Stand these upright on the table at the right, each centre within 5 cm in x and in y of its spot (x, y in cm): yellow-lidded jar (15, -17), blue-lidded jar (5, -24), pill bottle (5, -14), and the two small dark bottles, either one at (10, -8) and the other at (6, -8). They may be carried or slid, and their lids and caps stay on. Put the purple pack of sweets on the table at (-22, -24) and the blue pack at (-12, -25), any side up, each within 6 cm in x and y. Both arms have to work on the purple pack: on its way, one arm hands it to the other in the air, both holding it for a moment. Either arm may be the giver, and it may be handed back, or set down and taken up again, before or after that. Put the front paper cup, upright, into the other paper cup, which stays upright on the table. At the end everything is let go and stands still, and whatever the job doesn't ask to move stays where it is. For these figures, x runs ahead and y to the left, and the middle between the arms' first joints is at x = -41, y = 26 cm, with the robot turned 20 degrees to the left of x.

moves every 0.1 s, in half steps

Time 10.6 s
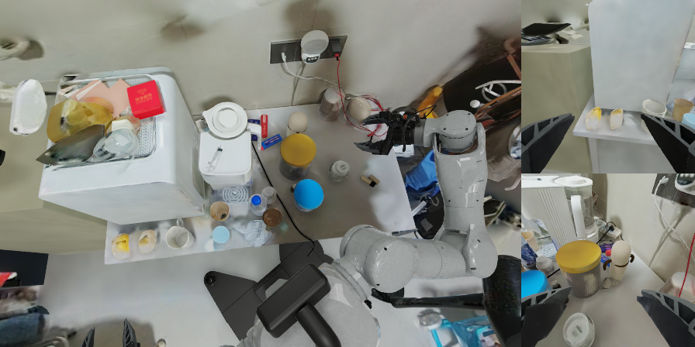C570 R583693359424557532537498593079e632678263 L405694222475525594597501525079e494709156

R504526487
R506552474501500503500
R511588456499502506500
R513608446500502509500e488514427
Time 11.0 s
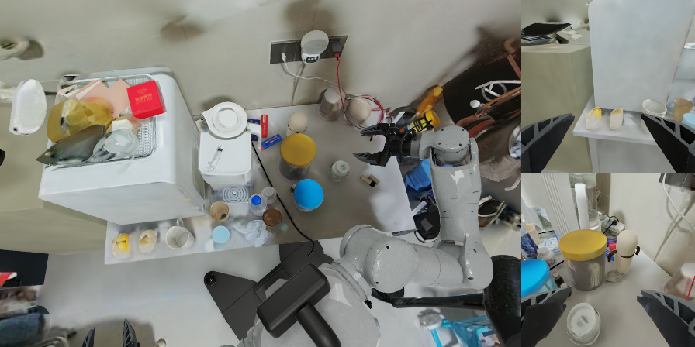C570 R585705353423554533537497593079e630681255 L405694222475525594597501525079e494709156

R513616442500502509500e487508428
R516620437496502507500
R514600449496502507500
R510576462497504505500
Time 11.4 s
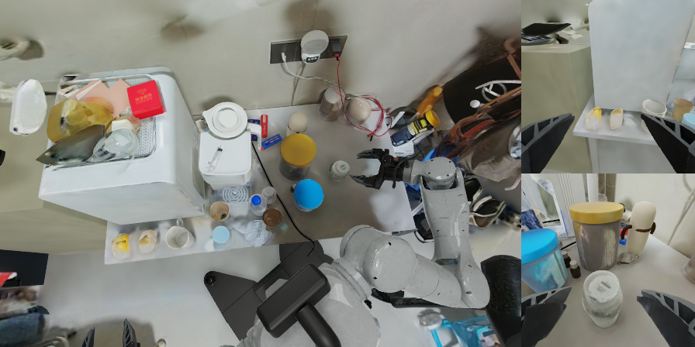C570 R587726342420551533538499592079e627684244 L405694222475525594597501525079e494709156

R504538482e500496487
R501512494e505488498
hold
hold
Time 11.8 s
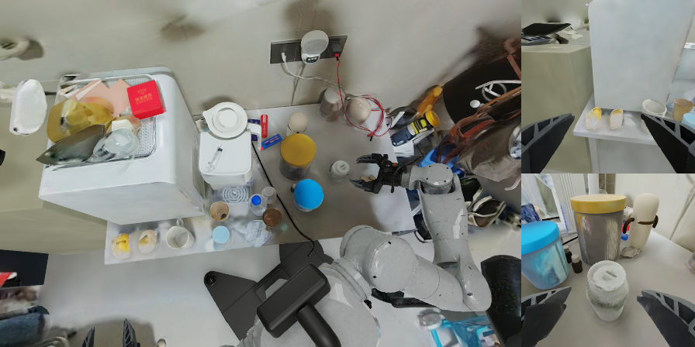C570 R588730341421550534539500592079e627684243 L405694222475525594597501525079e494709156

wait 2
R485510508
R470520516
R454528520
R447530521
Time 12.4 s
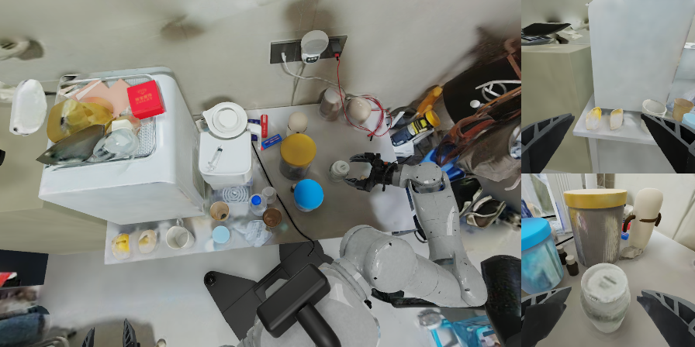C570 R582734344421550534540500592079e626685245 L405694222475525594597501525079e494709156

R453524517
R465516512
R483508507500498500460
R495502502500498500460
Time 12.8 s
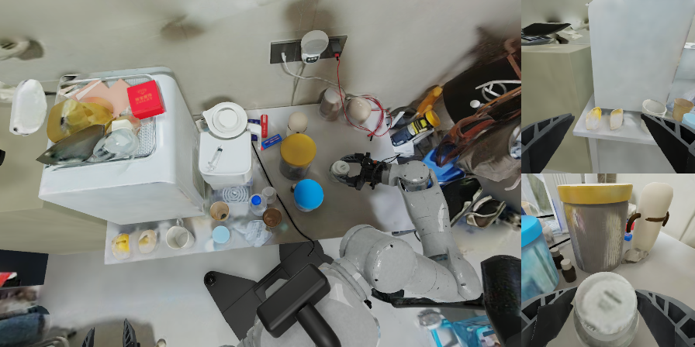C570 R576737346420550534539500592064e625688247 L405694222475525594597501525079e494709156

R500500500500500500460
R500500500500500500460
R500500500500500500460
R500502500500500500460
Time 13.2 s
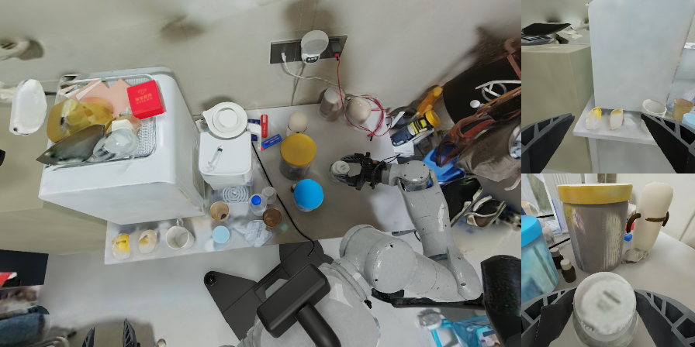C570 R576737346420550534539500592062e626687247 L405694222475525594597501525079e494709156

R500488500
R500476500
R500466500
R500466500
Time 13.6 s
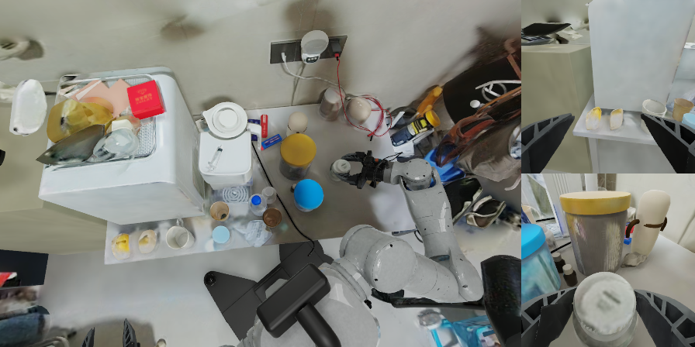C570 R576733346420550534539500592062e626687247 L405694222475525594597501525079e494709156

R502480501
R502492501
hold
hold
R512492526
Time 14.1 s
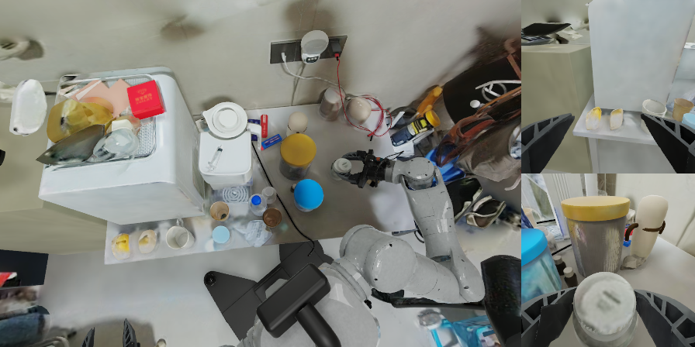C570 R576731347420550533539500592062e626686248 L405694222475525594597501525079e494709156

R524486550
R533494572
R537508581
R525524557
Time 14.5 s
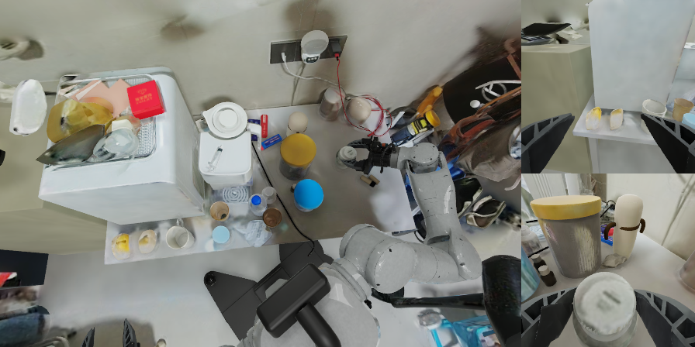C570 R583731360420550534539500592062e628686260 L405694222475525594597501525079e494709156

R511532528
R503532508
R500526504
R498514504500500500518
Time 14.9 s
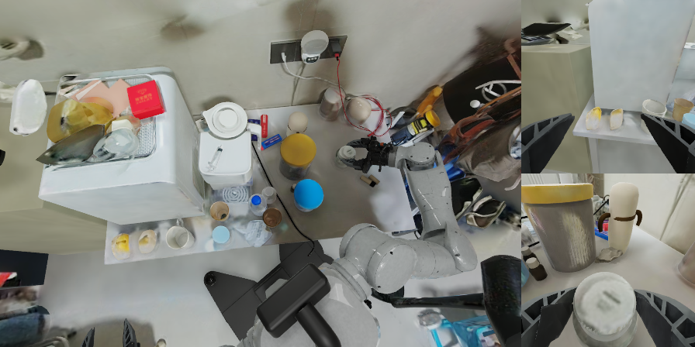C570 R584737362420550533539500592063e627687264 L405694222475525594597501525079e494709156

R499504502500500500518
R499500502500500500515
hold
hold
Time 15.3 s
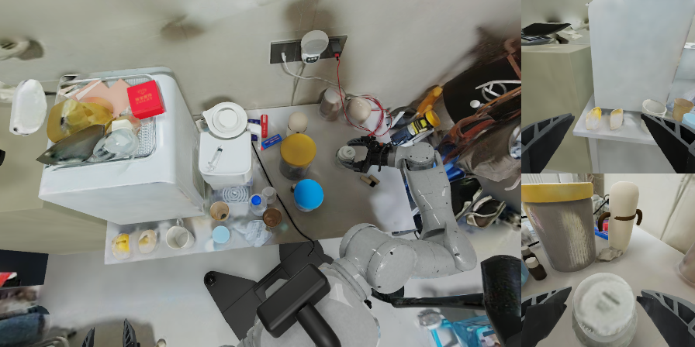C570 R584737362420550533539500592079e627687264 L405694222475525594597501525079e494709156

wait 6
R508484497
R513468496
R516448490505498498500
R514438485510498498500
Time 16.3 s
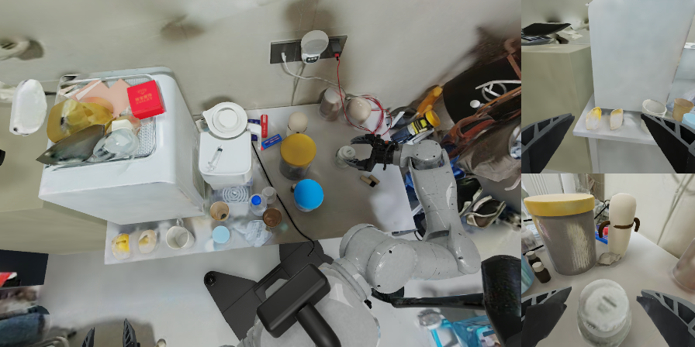C570 R586729361420550534538498592079e628686261 L405694222475525594597501525079e494709156

R495448484530494495495
R474462480546488489495
R464470478553486488492
R462470478555486489495
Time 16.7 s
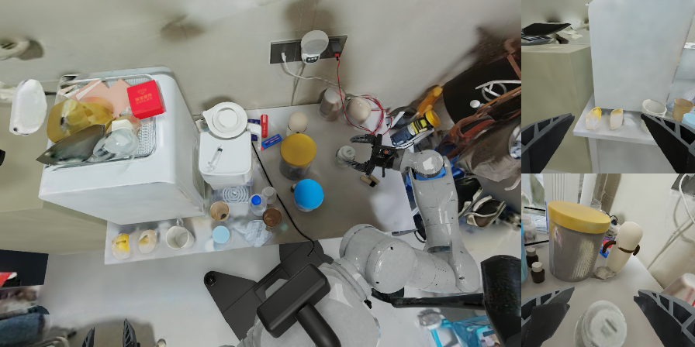C570 R581722358420543543529465589071e626688252 L405694222475525594597501525079e494709156

R460476478554488491492
R459476479554488491494
R457482478553486488493e470526458
R456484480553486488495e464532464
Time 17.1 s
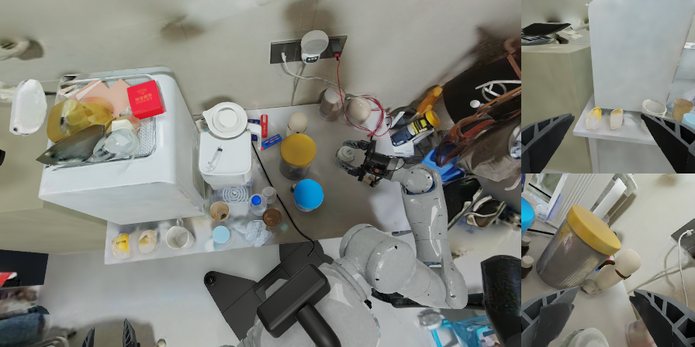C570 R573718354419531550516430570062e619694243 L405694222475525594597501525079e494709156

R459490479552486490493
R461492480551488492495
R462496483546490494494
R464496487543490495500
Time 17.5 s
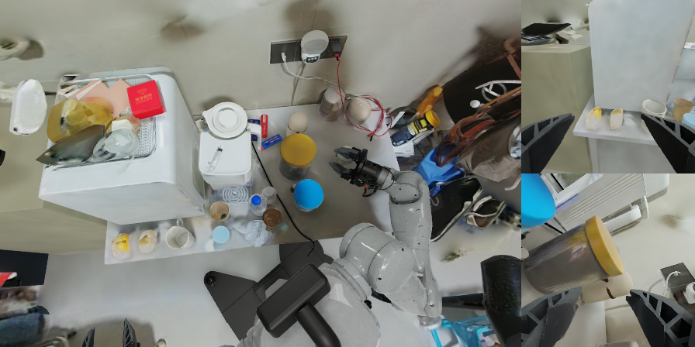C570 R565717350416520551504409542055e610702238 L405694222475525594597501525079e494709156

R468498488540490496494
R471498490538492495500
R470514476535488488494
R467516472537486489500e539460497
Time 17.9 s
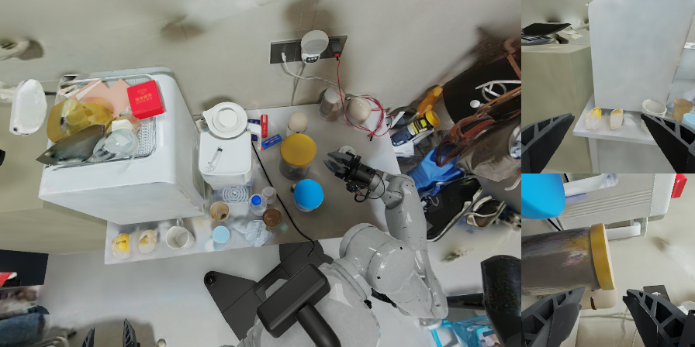C570 R560716349414509551499401515048e612700236 L405694222475525594597501525079e494709156

R468514475533486492500e517484502
R474514480529490492500
R487508491515496496500
Re502498501
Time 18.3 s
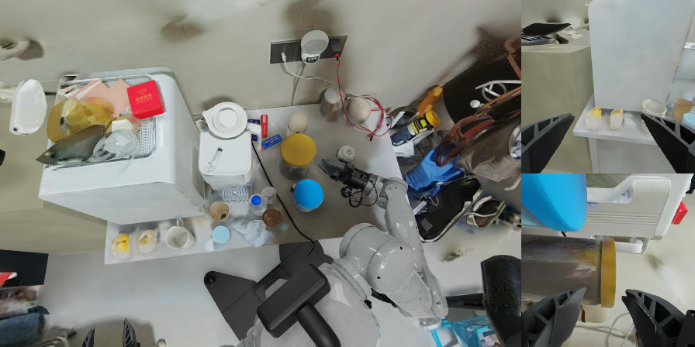C570 R556718346412504547494400498046e612700236 L405694222475525594597501525079e494709156

Re512490504
R502504496
hold
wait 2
R489498508498500499493
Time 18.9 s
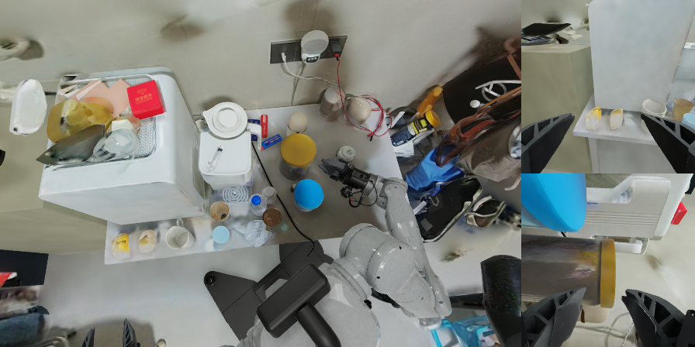C570 R556718346412505547494400498045e613699237 L405694222475525594597501525079e494709156

R479496519497500496493
R466492523500498496493e536476531
R462494523e542468537
R469502509
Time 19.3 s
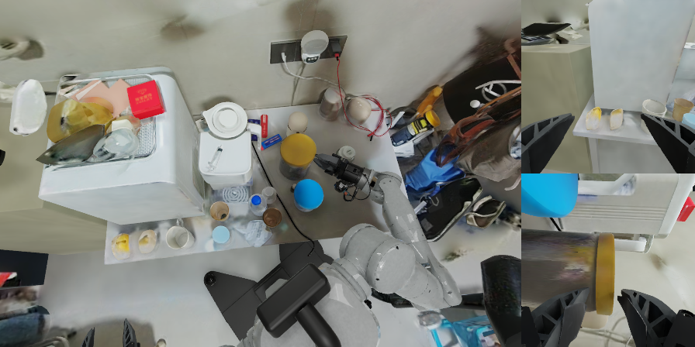C570 R550717351412507547492400499037e618696242 L405694222475525594597501525079e494709156

R479502505
R487500504500500500464e524474519
R489498504500500500464e530466520
R491502496498498499478
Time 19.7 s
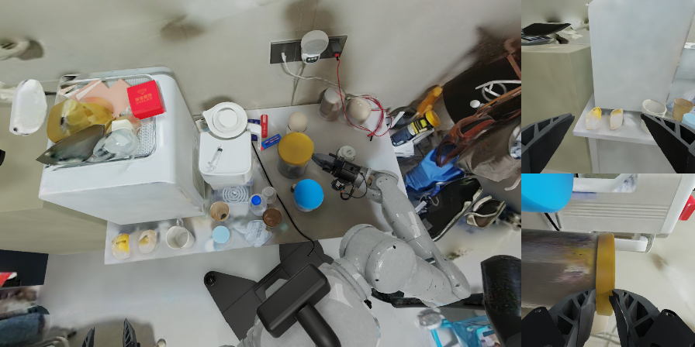C570 R548717352412507548492400499019e622692246 L405694222475525594597501525079e494709156

R494502495498498499482
R489498499497498496482
R483492503496498491482
R475486505494498486490
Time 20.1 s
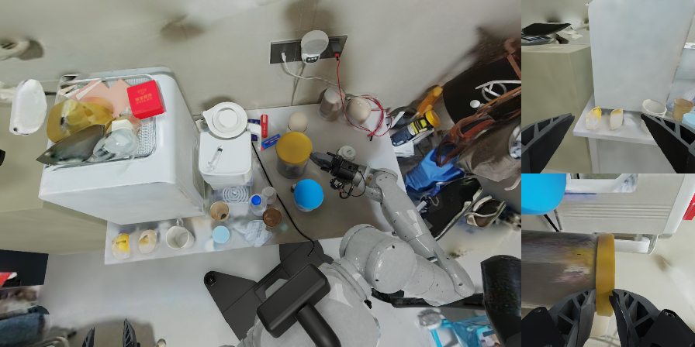C570 R546716353413511547488401502019e624690247 L405694222475525594597501525079e494709156

R470484505493498483490e528462525
R469482504491498482490e529460530
R469482504491498482490
R469480504494498481490
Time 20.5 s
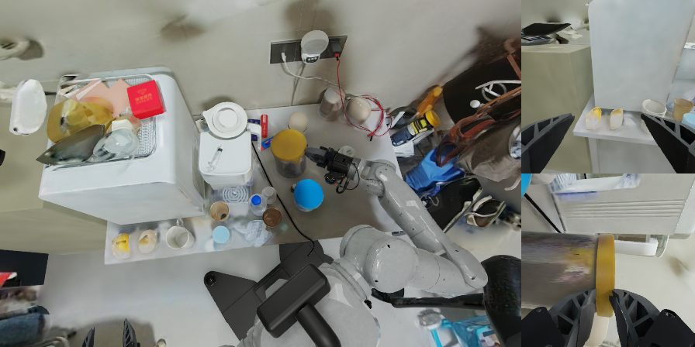C570 R541713355415525546476403509019e628684253 L405694222475525594597501525079e494709156

R468478506493498483490
R471480504494496486490
R476482504496496489490
R486486502
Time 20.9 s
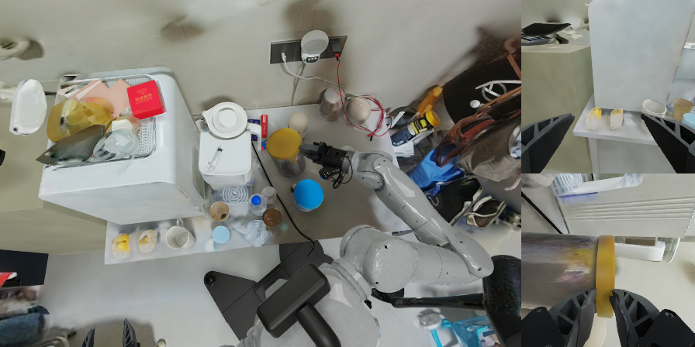C570 R536711356418536544466407513019e630681259 L405694222475525594597501525079e494709156

R493490501
R496492500
R496492500
R496492500
R496492500
R496492500
R497492501
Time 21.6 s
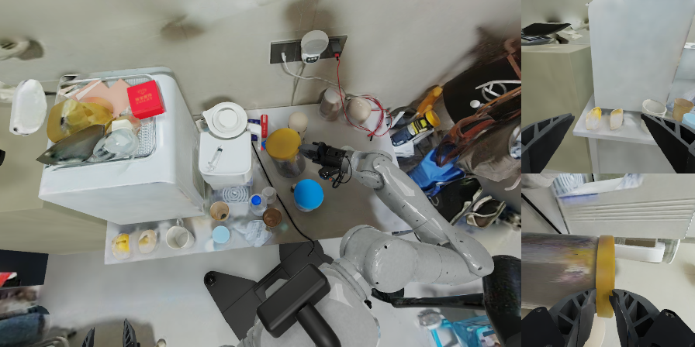C570 R536710356418536544466407513019e630680259 L405694222475525594597501525079e494709156

R497494501
R499494502
R500496500
hold
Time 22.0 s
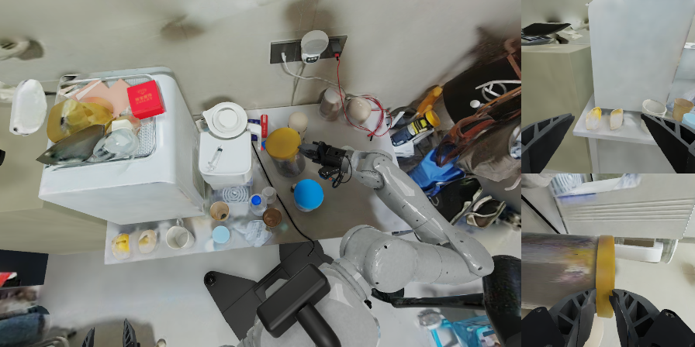C570 R536710356417535544467407513019e631680259 L405694222475525594597501525079e494709156

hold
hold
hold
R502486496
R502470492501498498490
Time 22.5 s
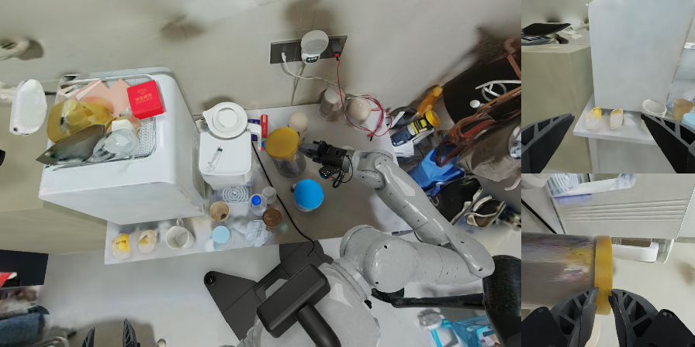C570 R535707355417534544468406512009e631680259 L405694222475525594597501525079e494709156

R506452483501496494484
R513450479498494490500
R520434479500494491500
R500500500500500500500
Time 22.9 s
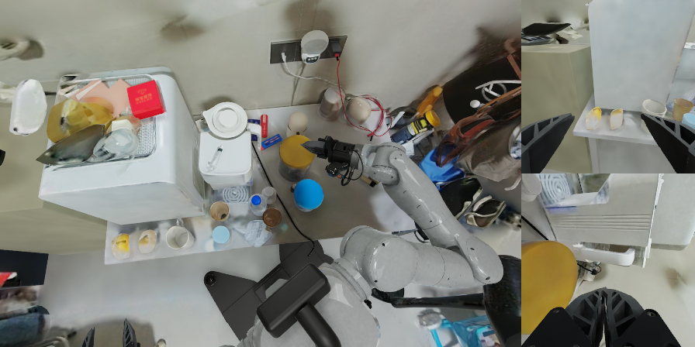C570 R536694352416535541466406509000e632676257 L405694222475525594597501525079e494709156

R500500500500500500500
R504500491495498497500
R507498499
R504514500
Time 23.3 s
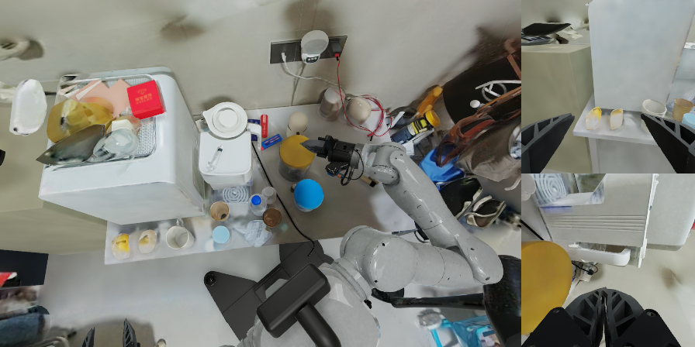C570 R536692351415534540467406509000e632677256 L405694222475525594597501525079e494709156

R504516500
R504514500
R525522486499506502534
R546524471503510508534
R562540457504516513517
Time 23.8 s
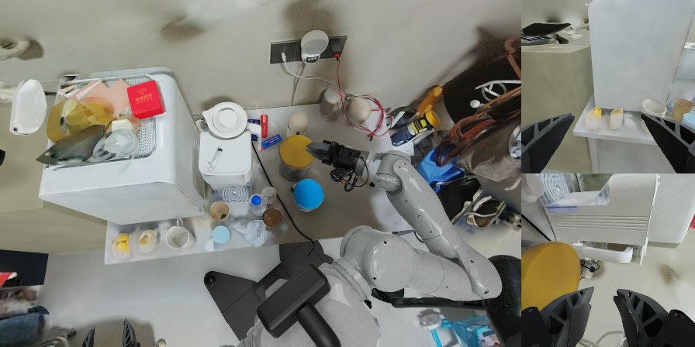C570 R542696348416530545470405508030e629680246 L405694222475525594597501525079e494709156

R571554453505520516500
R557584466504522515507
R543606486504522513509
R524592492503516513512
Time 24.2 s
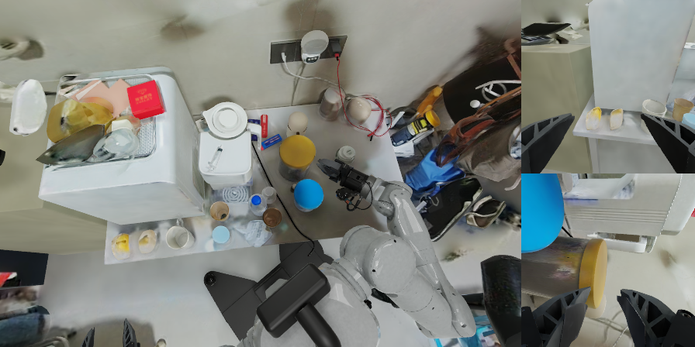C570 R553712342421520557480402505038e616688227 L405694222475525594597501525079e494709156

R516574495499514511508e476514481
R508540497499508506505e500496496
R503522495
R500506500
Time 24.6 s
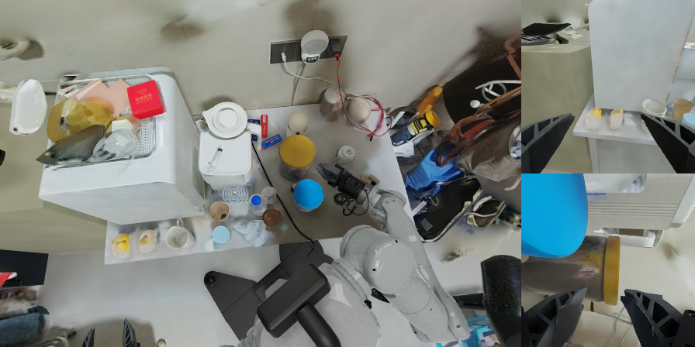C570 R554718342423516561484401506044e614690224 L405694222475525594597501525079e494709156

R500506500
R501506498
R501506498
R500504500
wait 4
R489500508500500500495
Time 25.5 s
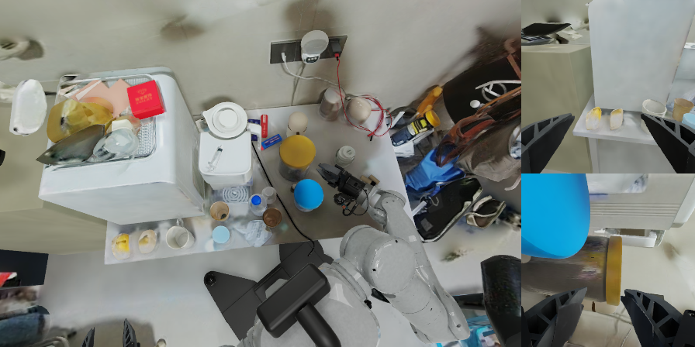C570 R554719342423517561483402507043e614690225 L405694222475525594597501525079e494709156

R478500518500500500495
R468498524499498502494
R464498527e510516534
R474498521e509510527
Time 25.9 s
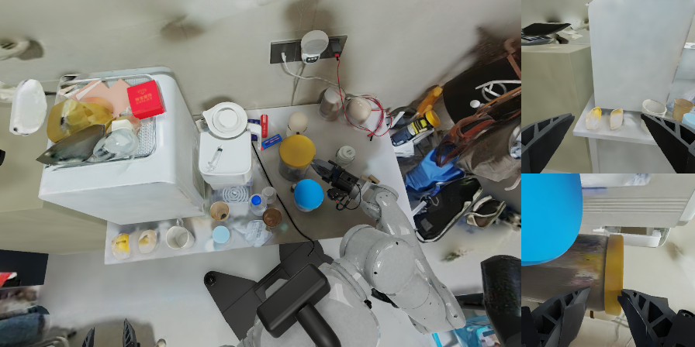C570 R549719347423517561484402507037e615693230 L405694222475525594597501525079e494709156

R480500512
R489500508500500500464
R493500505500500500464
R498510499499500497476
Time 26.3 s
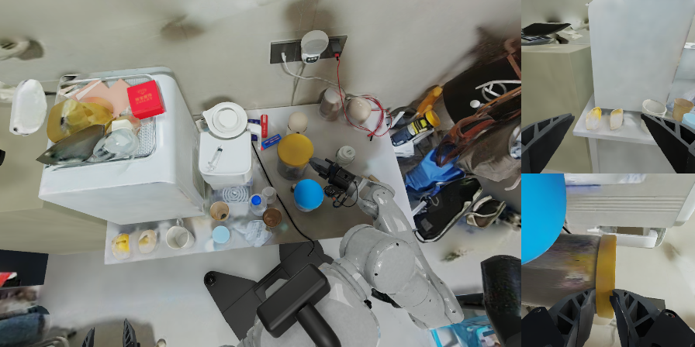C570 R546717348422515561485401505019e615694232 L405694222475525594597501525079e494709156

R501516498497500496482
R496510500495500493482
R489506504492500489482
R482500509489500486490
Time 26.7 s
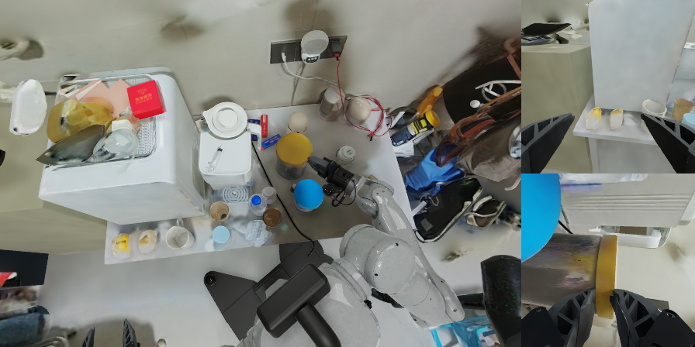C570 R544717349423520561482402509019e616694234 L405694222475525594597501525079e494709156

R477494511488498483490
R472488511488498483490
R471482512488498483490
R471482512488498483490
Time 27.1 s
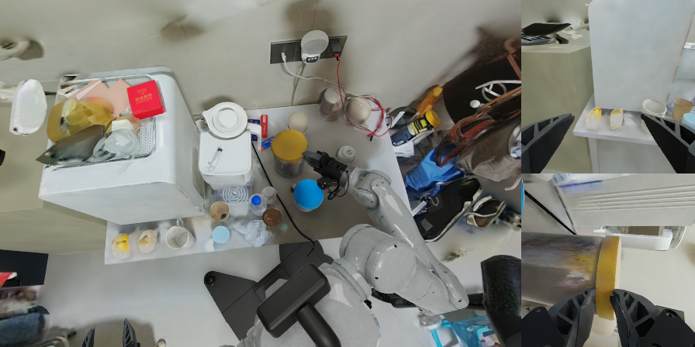C570 R540715352427534559471406518020e620693242 L405694222475525594597501525079e494709156

R471480512488498483490
R475484510491498487490
R479486507496496489490
R487490503
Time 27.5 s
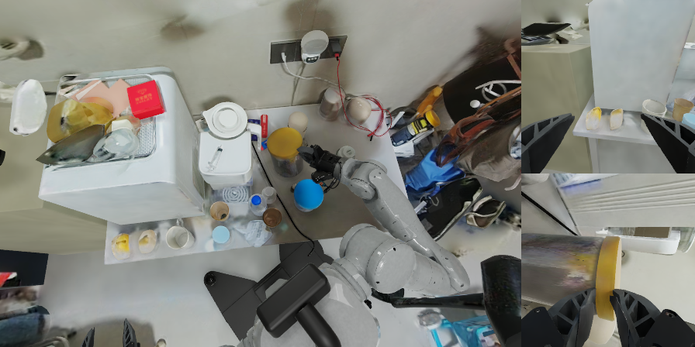C570 R536712354430544556462410523020e623693251 L405694222475525594597501525079e494709156

R494494499
R498496499
R498496499
R498496499
R498496499
R498496499
R498496499
R498496499
R498496499
R497496501
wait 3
R497492501498500499490
R496488500497500496490
